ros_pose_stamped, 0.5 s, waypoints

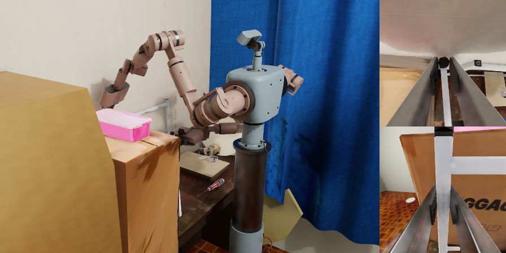R 294 251 424, -12 99 -6, 99 12 0, 17. L 685 302 534, 55 -4 -83, 4 -100 8, 18. Camera -676 1445 1089, 55 -76 -34, -81 -59 0
right_pose: {position: {x: 0.2937, y: 0.2507, z: 0.4244}, orientation: {x: -0.482, y: -0.544, z: -0.456, w: 0.514}}
right_gripper: {position: 0.0168}
left_pose: {position: {x: 0.6853, y: 0.3019, z: 0.5342}, orientation: {x: 0.956, y: 0.031, z: 0.289, w: 0.032}}
left_gripper: {position: 0.0181}

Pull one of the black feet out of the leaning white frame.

right_pose: {position: {x: 0.2929, y: 0.2574, z: 0.4243}, orientation: {x: -0.485, y: -0.545, z: -0.455, w: 0.511}}
right_gripper: {position: 0.0113}
left_pose: {position: {x: 0.6762, y: 0.2983, z: 0.5395}, orientation: {x: 0.956, y: 0.030, z: 0.291, w: 0.032}}
left_gripper: {position: 0.0124}
